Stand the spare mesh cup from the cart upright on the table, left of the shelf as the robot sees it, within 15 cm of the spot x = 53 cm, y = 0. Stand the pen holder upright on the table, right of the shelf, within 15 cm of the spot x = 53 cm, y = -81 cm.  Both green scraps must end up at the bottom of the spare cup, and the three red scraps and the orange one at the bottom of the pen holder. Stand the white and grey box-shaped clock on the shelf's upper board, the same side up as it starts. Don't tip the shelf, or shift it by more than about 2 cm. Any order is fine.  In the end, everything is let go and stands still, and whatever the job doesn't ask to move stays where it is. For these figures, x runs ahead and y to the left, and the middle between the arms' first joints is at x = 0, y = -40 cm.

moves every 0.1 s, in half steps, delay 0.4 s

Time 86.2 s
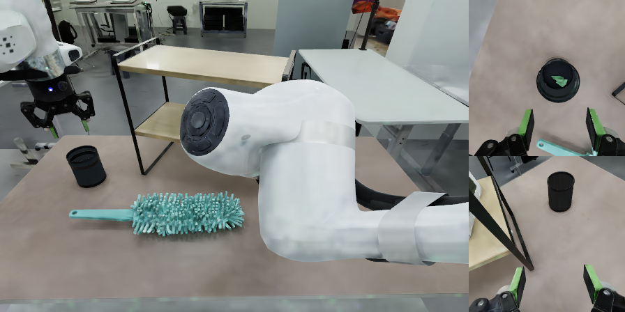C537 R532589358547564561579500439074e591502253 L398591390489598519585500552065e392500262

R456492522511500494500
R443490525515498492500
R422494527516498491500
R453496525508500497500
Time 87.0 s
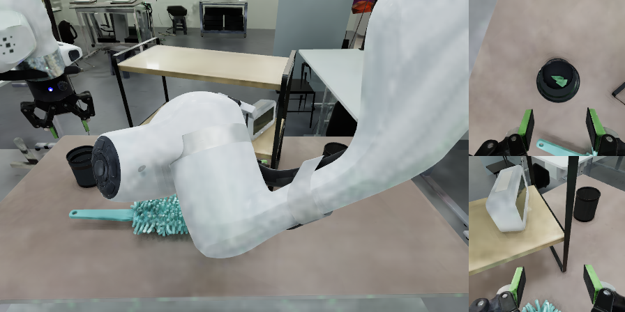C537 R511589366552548570581499441074e579504287 L398591390489598519585500552065e392500262

R472490523510500498500
R481490507506500500500
R488498513506500500500
R493494523507500498500
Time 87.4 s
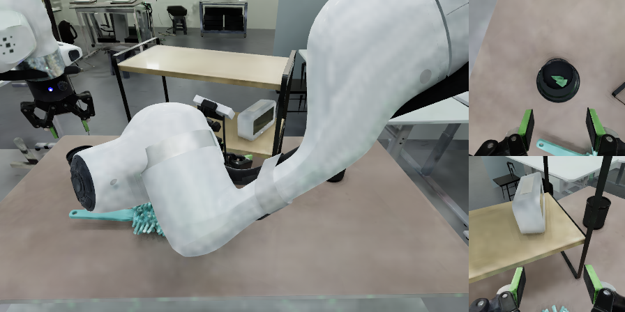C537 R504588371553539575582499442074e574510300 L398591390489598519585500552065e392500262

R488496519507498498500
R488496516505500497500
R491494516507500498500
R490496518507500498500
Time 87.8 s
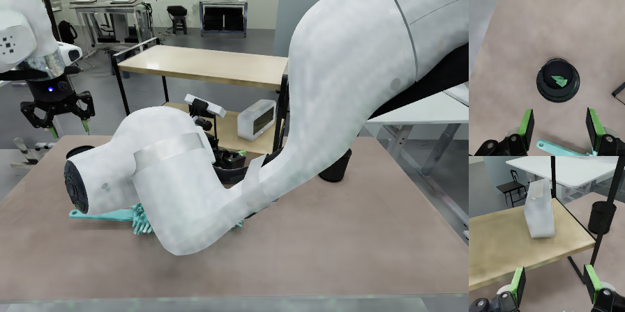C537 R502587374554534577582500443074e571512303 L398591390489598519585500552065e392500262

R491498513
R495496509
R495494506
R496494504
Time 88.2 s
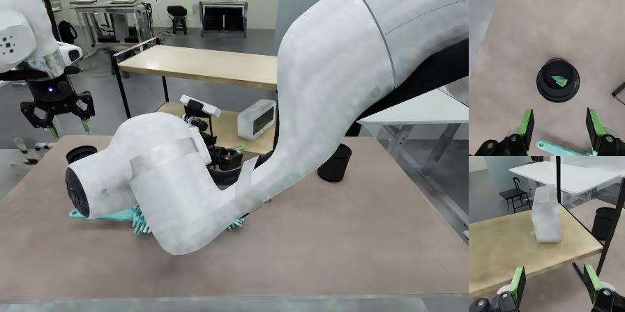C537 R500587376554530579582500443074e569514305 L398591390489598519585500552065e392500262

R496496504
R496496504
R496496504
hold
